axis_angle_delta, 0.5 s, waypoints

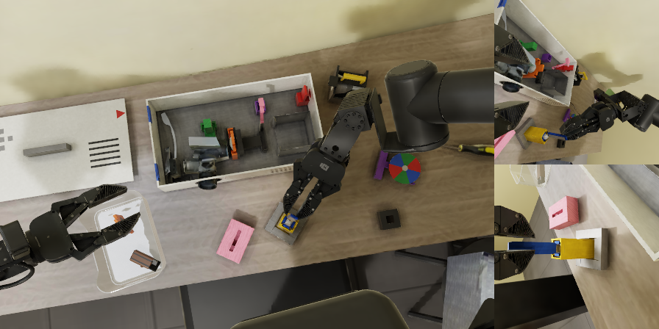R 236 -72 143, -55 45 -70, -64 -77 0, 16. L 291 232 232, 32 -88 -35, -94 -34 0, 48. Camera 202 34 990, 16 -3 -99, -16 -99 0

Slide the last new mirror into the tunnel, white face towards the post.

right position: 0.0 -0.1 -1.2; rotation: 0.21 0.97 -0.16 0.1; gripper: 0.0
left position: -0.1 -0.1 0.0; gripper: 4.8
